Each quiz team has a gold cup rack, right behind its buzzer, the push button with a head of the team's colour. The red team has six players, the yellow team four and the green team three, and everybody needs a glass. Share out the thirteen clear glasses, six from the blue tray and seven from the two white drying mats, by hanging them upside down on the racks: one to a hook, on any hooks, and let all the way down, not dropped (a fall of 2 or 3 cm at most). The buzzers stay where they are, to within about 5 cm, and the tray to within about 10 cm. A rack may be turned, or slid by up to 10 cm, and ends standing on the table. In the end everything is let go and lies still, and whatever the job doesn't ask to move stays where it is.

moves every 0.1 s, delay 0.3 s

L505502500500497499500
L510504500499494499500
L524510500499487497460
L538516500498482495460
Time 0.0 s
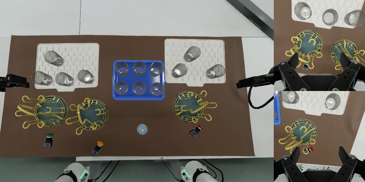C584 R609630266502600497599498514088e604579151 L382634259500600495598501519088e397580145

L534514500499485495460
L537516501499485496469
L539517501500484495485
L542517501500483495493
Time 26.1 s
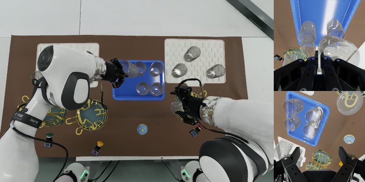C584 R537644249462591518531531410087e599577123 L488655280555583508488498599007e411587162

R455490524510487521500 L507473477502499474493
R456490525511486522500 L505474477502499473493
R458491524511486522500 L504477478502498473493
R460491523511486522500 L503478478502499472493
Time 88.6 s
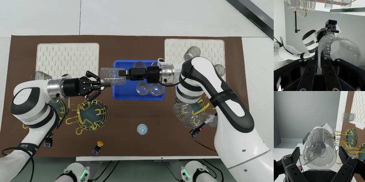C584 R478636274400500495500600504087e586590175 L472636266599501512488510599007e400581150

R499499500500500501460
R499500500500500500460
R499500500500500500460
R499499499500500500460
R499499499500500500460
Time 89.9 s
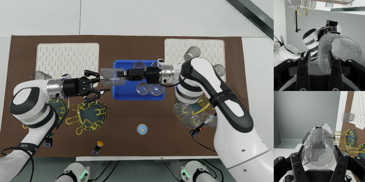C584 R478637274400500495500600504068e586590175 L472635265599500511489509599040e400581150

R538498497498502489490 L455514499503504512500
R544500494496502485490 L452516501504505516500
R543499493495503483490 L456516502504504516500
R544499491494503483490 L458517504504505516500
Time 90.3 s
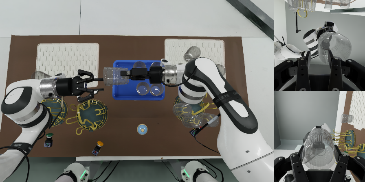C584 R481637275400501497500600504068e587589175 L466635265599501511489509599040e399581150

R546500490494504482490 L458520504504505516500
R548502491493504482490 L456523506504506517500
R537502493494503486490 L467519506503505512500
R538502493494503486490 L466521508503505513500
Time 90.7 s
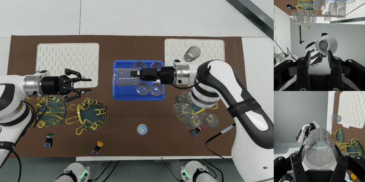C584 R494638274401516501516599502068e592585167 L450639265598518507493502600040e396581150

R540504493494504484490 L464525509504506514500
R544505494494504483490 L460528509505507516500
R548502494494505482490 L455528510505507517500
R551501493493506482490 L453528510505507517500
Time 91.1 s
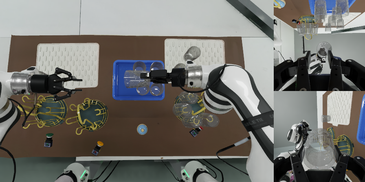C584 R505638272405530503530595498068e595582160 L440643265595532504497498600040e395582151

R551501493493506481490 L453527510505507517500
R551501493494506481490 L453526510505507517500
R551501493494506481490 L453526509505507518500
R550502494494507482490 L454526510505507517500
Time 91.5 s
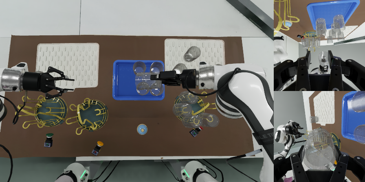C584 R517640271412546505546588493068e598580155 L427650266588547500503493600040e394583154

R551502494494507481490 L453526510506507518500
R552503494494507481490 L452527511506507518500
R551502494494507481490 L452527513506507518500
R552501493493507482490 L452528514506507518500
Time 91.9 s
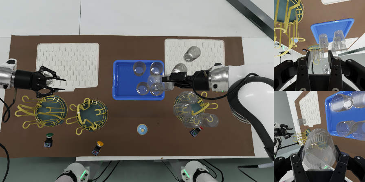C584 R530641269422562507561578487068e601578149 L414656267579562498511490599040e392584157

R553501492493507481490 L451528514507507518500
R553501492493506482490 L452528514507506518500
R553500493493507481490 L451527513506506518500
R554499493493507481490 L451526512506506519500
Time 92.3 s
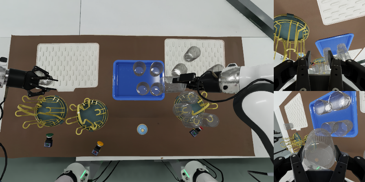C584 R543643268434575509573566481068e602577145 L401662267567575496519488597040e391585159

R553498495493507481490 L451525512506507518500
R554496496493507481490 L451525513507507518500
R555495497493508480490 L450526513507507519500
R555495498494508481490 L451526512506507518500
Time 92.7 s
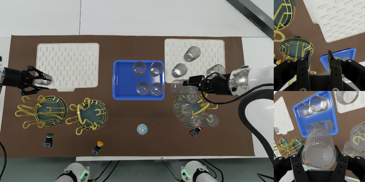C584 R557645266449586508582551475068e603577142 L388669269552585497527487595040e391585160

R555495498494508480490 L451527511506507519500
R553495498494508480490 L454526509506507518500
R549494498494508481490 L459524508506507517500
R538493500495507485490 L471519504504506513500
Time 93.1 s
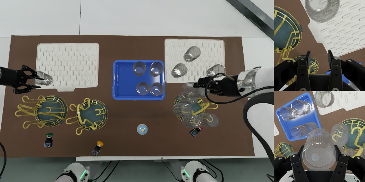C584 R570646264465593506588535470068e604577141 L374675271536593499535488593040e390586161

R534493501496507486490 L476517503504505512500
R531493502496507486490 L478515502504505511500
R530493502496506486490 L480515502504505511500
R528493503497506488490 L482513501503505510500
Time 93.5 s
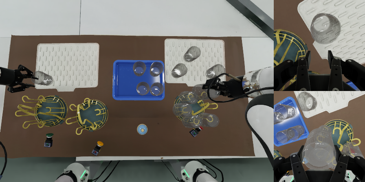C584 R581647262479598504591521465068e604577141 L363680273522598501541490591040e390586163

R526493504497506489490 L485512500503504509500
R525493505497506490490 L488510500503504507500
R525493505497506490490 L488509500503504507500
R524493506497506490490 L488509500503504507500
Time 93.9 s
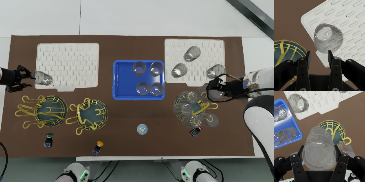C584 R585647261487599502592513463068e603577141 L357682274513599503544491589040e390586163

R524493506497506490490 L488508500503504508500
R522494507498505491490 L491507499502504506500
R519494508498505492490 L494506498502503505500
R517494508498505493490 L496505498501503504500
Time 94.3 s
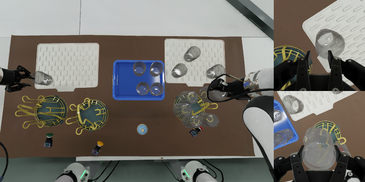C584 R588647261492600501592508461068e603577141 L354684274508600505546492588040e390586163

R516494508498505494490 L497504498501502503500
R516493508498505494490 L498504498501502503500
R516493508498505494490 L497504498501502503500
R512494509499504495490 L498503498501502502500
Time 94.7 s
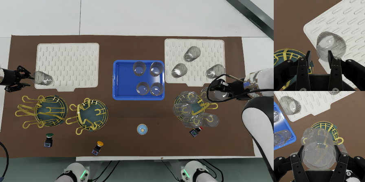C584 R590647260494600501592505461068e603577141 L353685274506600505547493588040e390586163

R507495509500502497490 L500501498
R503497507 L500499498
R501498503 L500498498
L500498499
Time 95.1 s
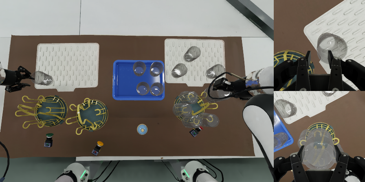C584 R593646261499600500591501458068e603577142 L352686274504600505548494587040e390586163

R500499498
R499499498
R500499498
R500499498
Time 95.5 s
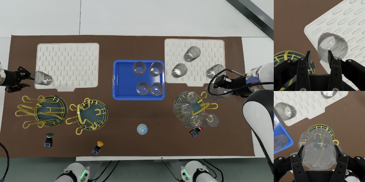C584 R594646263500600500590500457068e603577145 L352685274503600506549493587040e391586162

R500499498
R500499498
R500499498
R500499498
R500499498
R500499498
R500500498
R500500498
R500501498
R500502498
R500502498
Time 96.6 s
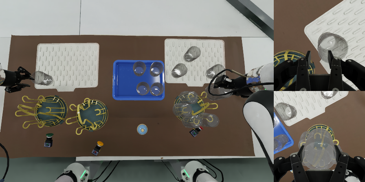C584 R594645263500600500590500457068e603577144 L353685274503600506549493587040e391586162

R500502498
R500507498 L500506501
R500512498 L500512501
R500520499 L500521501
R500527501 L500529501
R500531503 L501531501
R499533503 L501530501
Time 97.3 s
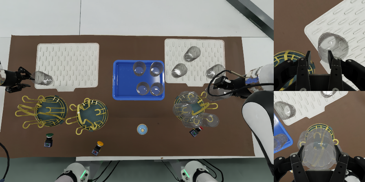C584 R594647262500600499590499457068e603577144 L352687273503600506549493587040e391586162

R499533503 L502523502
R499531504 L503517503
R499531504 L504509503
R499532505 L505504503
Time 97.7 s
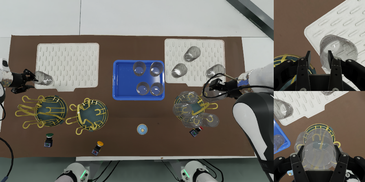C584 R594655261500600498590499457068e603577144 L352695273502600505549495587040e390588165

R499535506 L505501503
R499537507 L505500503
R499539508 L505500503
R499541509 L505500502
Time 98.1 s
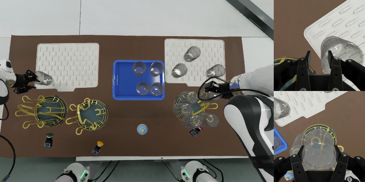C584 R594664260500600498590499457068e603577144 L351698273502600505550495587040e390588166

R498539510 L504500502501499498460
R498536511 L502500501501499499460
R498529511 L501500500501499499461
R499522511 L500500499500500499477
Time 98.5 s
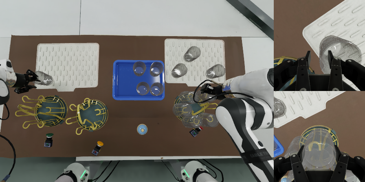C584 R594675260500600499591499457068e603577145 L352698274502600505550494587040e390588166

R499514509502501500514 L500500499500500500493
R499510508501501500512 L499500498500500500493
R499510507501501500512 L499500498500500500493
R499510507501501500509
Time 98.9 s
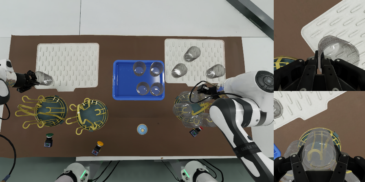C584 R593682261500600499591500458068e602578148 L353698274503600506549493587007e390588166

R499510507
R500509507
R500508507
R500506505
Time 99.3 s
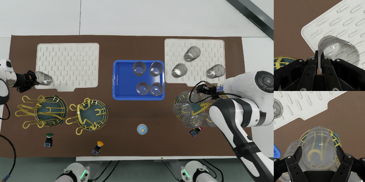C584 R593682261500600500591500458080e602578148 L353698274503600506549493587007e390588166

R500504504
R500501503
R500498502
R500497502 L501498499
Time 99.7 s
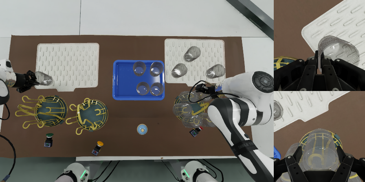C584 R593684262500600501590500457080e602578149 L352698274503600506549493587007e390588166

R500497502 L501497499
R500495501 L501492500
R500493501 L501486500
R500487500 L506476500500500497493
R500481499 L512466499500500494493
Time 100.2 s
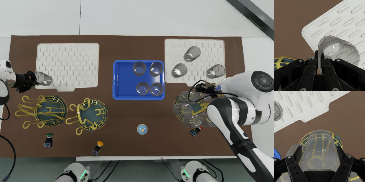C584 R593685262500600501590500457080e602578150 L352698274503600506549493587007e390588166

R500471497 L527454498500500488493
R500463494 L538445499500500483493
R500456493 L551441500500501479493
R500452491 L558440500501501478493
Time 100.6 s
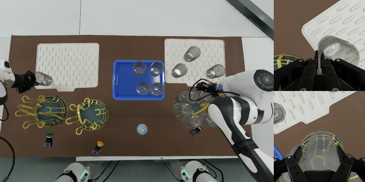C584 R593683264500600502590501457080e602578150 L353697273505600506549492587007e390588165

R497456490499499502500 L556448501501501480493
R493462490499499504500 L551456501500501482493
R490467490499499506500 L547462501500501483493
R489477491498499506500 L532472502500501488493
